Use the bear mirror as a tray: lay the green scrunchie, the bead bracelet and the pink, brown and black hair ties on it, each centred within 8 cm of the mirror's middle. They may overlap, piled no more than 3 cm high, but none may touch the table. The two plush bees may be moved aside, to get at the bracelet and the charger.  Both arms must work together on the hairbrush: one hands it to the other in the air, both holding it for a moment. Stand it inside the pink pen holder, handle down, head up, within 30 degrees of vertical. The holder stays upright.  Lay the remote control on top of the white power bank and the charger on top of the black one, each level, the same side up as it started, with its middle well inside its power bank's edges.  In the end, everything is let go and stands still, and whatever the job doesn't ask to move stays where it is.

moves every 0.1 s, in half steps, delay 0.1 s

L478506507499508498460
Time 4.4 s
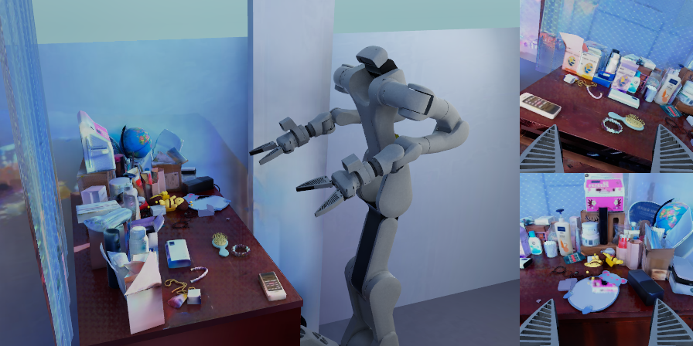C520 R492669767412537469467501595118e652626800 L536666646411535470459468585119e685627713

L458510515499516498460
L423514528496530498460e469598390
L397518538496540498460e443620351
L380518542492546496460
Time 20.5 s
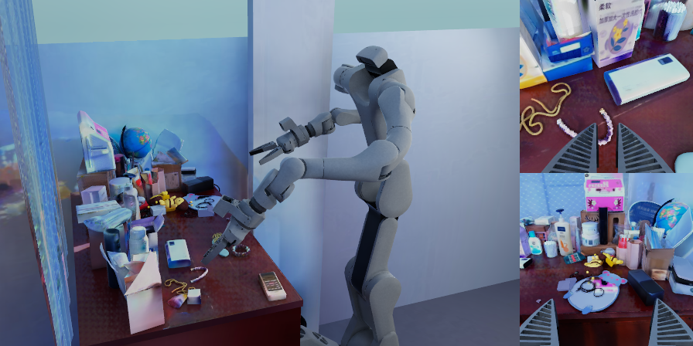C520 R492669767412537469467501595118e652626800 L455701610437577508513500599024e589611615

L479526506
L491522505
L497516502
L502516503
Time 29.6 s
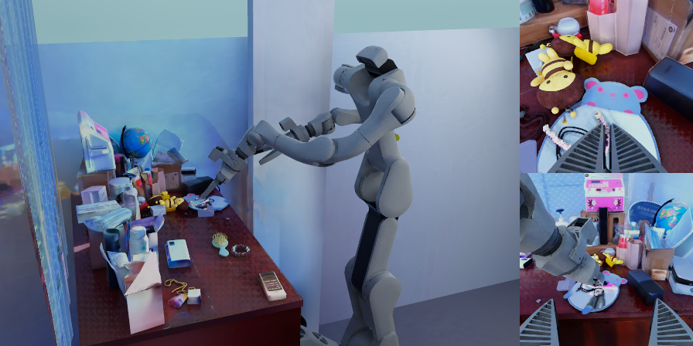C520 R492669767412537469467501595118e652626800 L440703744437577511518501598008e552629676

L500478500500500500508
L500458500
L512440483
L520436461
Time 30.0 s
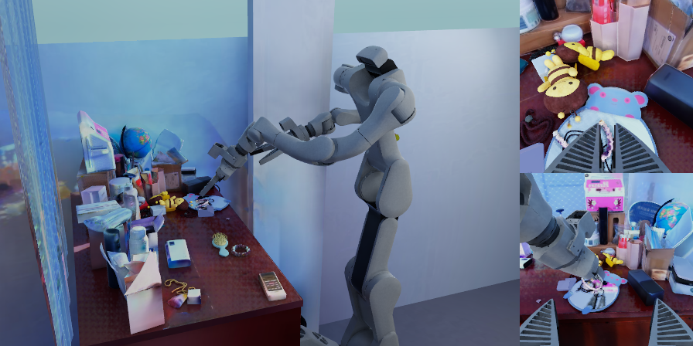C520 R492669767412537469467501595118e652626800 L440697743437577510517501599017e552629674

L540464422500514497500
L559490397500528497500
L566504374498532497500
L568510370496532495500
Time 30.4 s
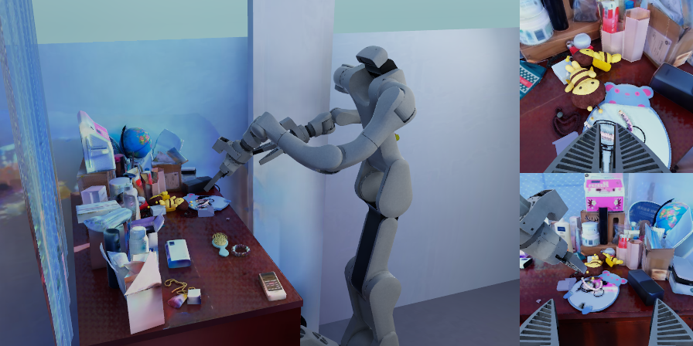C520 R492669767412537469467501595118e652626800 L448689728439577520530499595017e557630657

L562508375495532497500
L552502372494528499500e560416366
L553498374496522498500e565408379
L543488364496516501500
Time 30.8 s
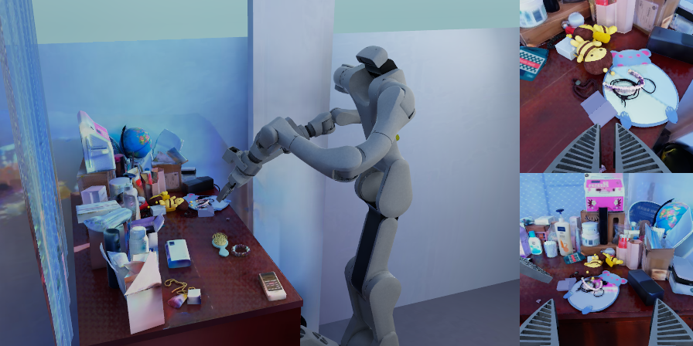C520 R492669767412537469467501595118e652626800 L461692711447579532550498587017e567623634

L549490365496498501500
L555494367497482500500
L568508377499476496500
L573514379499474496500
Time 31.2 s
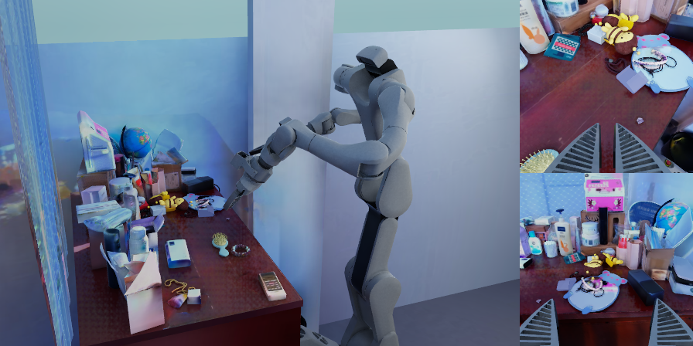C520 R492669767412537469467501595118e652626800 L471688682446579529548500588017e586611617

L571514380499474496500
L574518380499476496500e599454470
L570524386499476496500e594452480
L565526385498476497500
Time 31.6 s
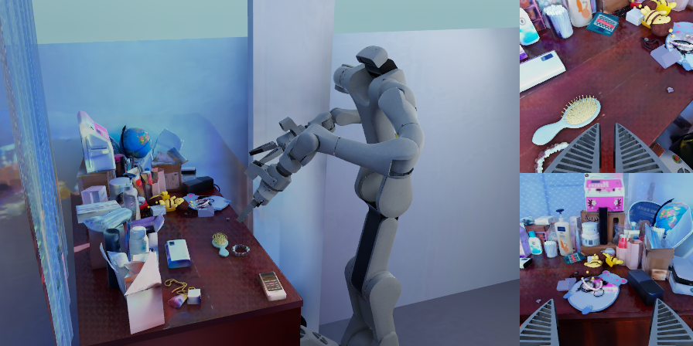C520 R492669767412537469467501595118e652626800 L483690659443580520533500595017e604606610

L558534408499480496500
L551534426499484496500
L537524453500488497500
L526518469502492499500e528504503
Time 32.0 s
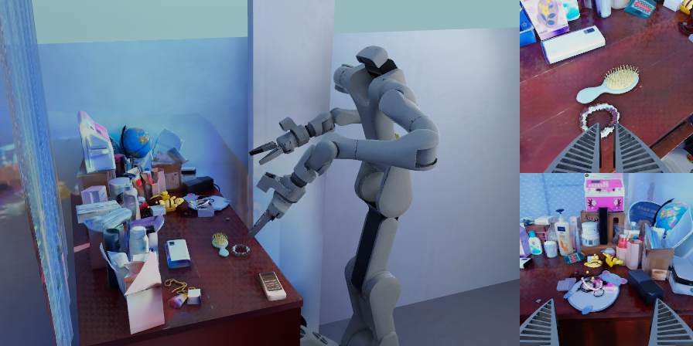C520 R492669767412537469467501595118e652626800 L492694640442581511520501598017e617599609

L514510489e515512503
L522528503502500493500
L512514506
L504502502
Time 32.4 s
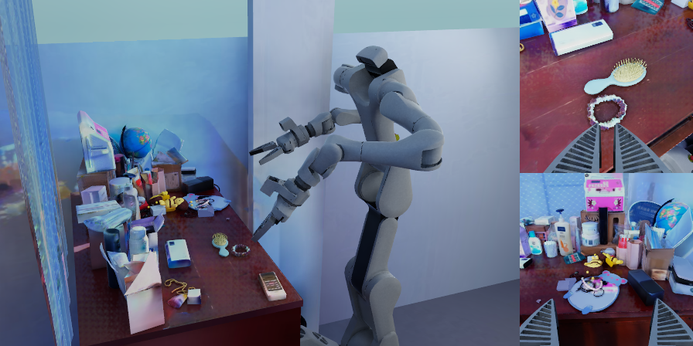C520 R492669767412537469467501595118e652626800 L494696638442581510517500598017e620599609

hold
hold
L485508504500500500540
L469514506500502500540
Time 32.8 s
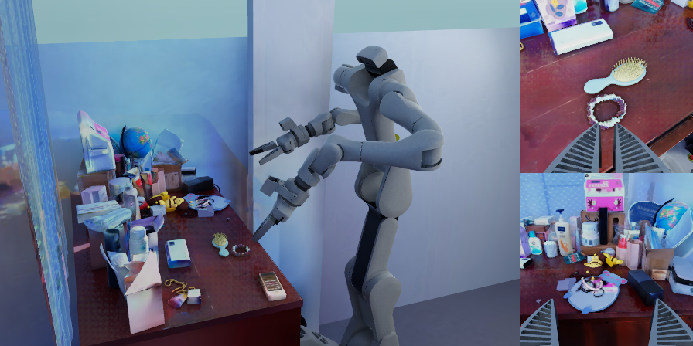C520 R492669767412537469467501595118e652626800 L494696638442581510518500598025e619600609

L455514508500504500540
L449512510500504500530
L452514510501504502519e459544509
L455518510501504502507e462538510
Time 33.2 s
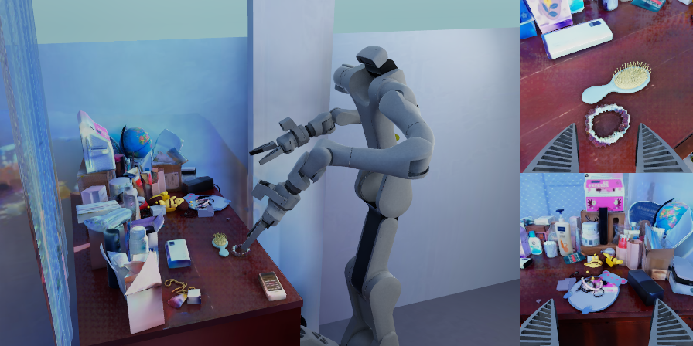C520 R492669767412537469467501595118e652626800 L488700639443581511519501598076e613606610

L476532511
L488532507
L494522502
L500520503
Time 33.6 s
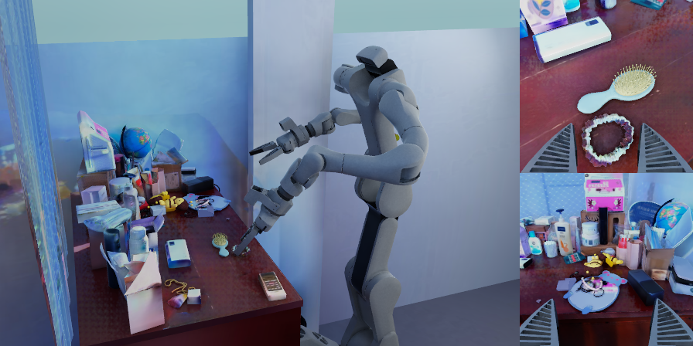C520 R492669767412537469467501595118e652626800 L482705640443581512521500598082e607612611

L501512502
L501506502
hold
hold
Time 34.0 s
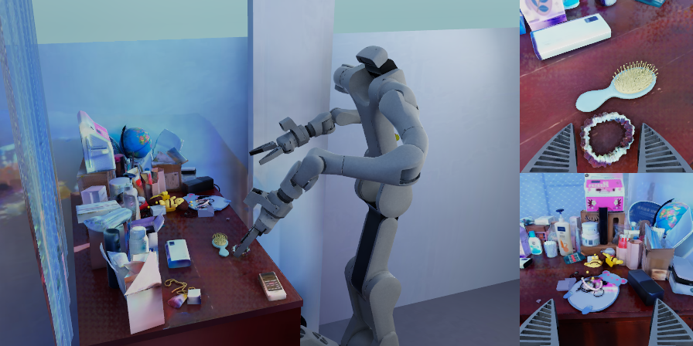C520 R492669767412537469467501595118e652626800 L482707640443581512521500598082e607613611

L500506500
L501508502
L501506502
hold
hold
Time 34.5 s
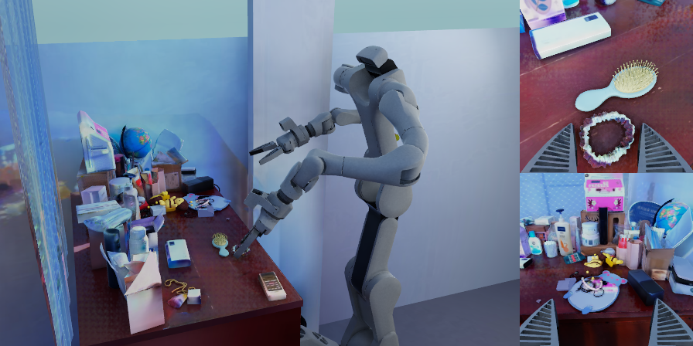C520 R492669767412537469467501595118e652626800 L482708640443581512521500598082e607613612

hold
L500500500500500500480
L500500500500500500480
L501502502500500500490
hold
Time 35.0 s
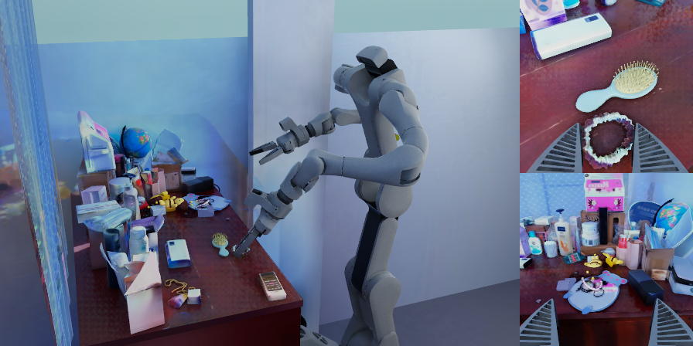C520 R492669767412537469467501595118e652626800 L481707640442581512521500598066e607613612

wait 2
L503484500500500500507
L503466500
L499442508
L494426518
